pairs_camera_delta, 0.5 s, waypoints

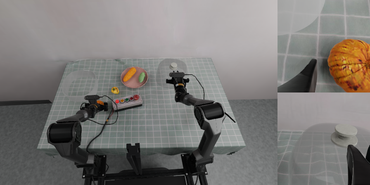R 243 -128 953, 0 -75 66, 100 -2 -3, 17. L -265 86 967, -1 -9 100, 100 -4 1, 89. Camera 884, -2 -54 -84

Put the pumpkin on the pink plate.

R: position x=+0 y=+0 z=+0 rotation rx=-0.1 ry=+0.0 rz=+0.1 grip=+1 | L: position x=+0 y=-1 z=+1 rotation rx=+0.2 ry=+0.4 rz=+0.2 grip=+1
